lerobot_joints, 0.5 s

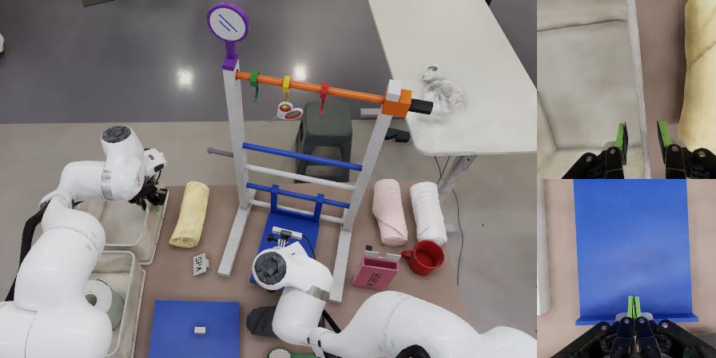R joints 25 1 20 -129 -27 137 80, 428 -43 92, 33 -9 -94, -25 -97 0, 0. L joints -17 16 14 -100 -4 115 3, 630 349 128, -1 0 -100, -9 -100 0, 38. Camera 3 -10 1233, 55 0 -84, -1 -100 0
{"right_j1.pos": 24.6, "right_j2.pos": 1.3, "right_j3.pos": 20.1, "right_j4.pos": -129.5, "right_j5.pos": -27.1, "right_j6.pos": 137.2, "right_j7.pos": 80.1, "right_grip.pos": 0, "left_j1.pos": -17.4, "left_j2.pos": 16.3, "left_j3.pos": 13.8, "left_j4.pos": -99.9, "left_j5.pos": -4.4, "left_j6.pos": 115.3, "left_j7.pos": 3.2, "left_grip.pos": 43}

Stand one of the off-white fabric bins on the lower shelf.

{"right_j1.pos": 24.6, "right_j2.pos": 1.3, "right_j3.pos": 20.1, "right_j4.pos": -129.5, "right_j5.pos": -27.1, "right_j6.pos": 137.2, "right_j7.pos": 80.1, "right_grip.pos": 0, "left_j1.pos": -17.3, "left_j2.pos": 16.0, "left_j3.pos": 13.6, "left_j4.pos": -100.5, "left_j5.pos": -4.4, "left_j6.pos": 115.9, "left_j7.pos": 3.0, "left_grip.pos": 0}
